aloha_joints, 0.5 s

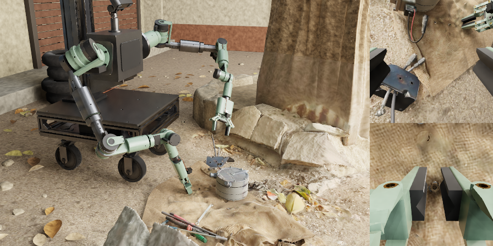R joints 123 -76 -131 -81 34 70 11, 405 -162 24, 26 23 -94, 65 -76 0, 13. L joints 15 51 12 -94 -106 23 -8, 481 139 224, 3 -63 -77, -68 -58 45, 75. Camera 941 -1674 962, -32 88 -34, 94 34 0
[0.261, 0.887, 0.214, -1.645, -1.847, 0.405, -0.145, 0.99, 2.149, -1.326, -2.294, -1.410, 0.593, 1.216, 0.200, 0.18]

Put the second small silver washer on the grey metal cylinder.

[0.253, 0.888, 0.222, -1.646, -1.837, 0.404, -0.158, 1.00, 2.145, -1.303, -2.277, -1.483, 0.600, 1.273, 0.218, 0.05]
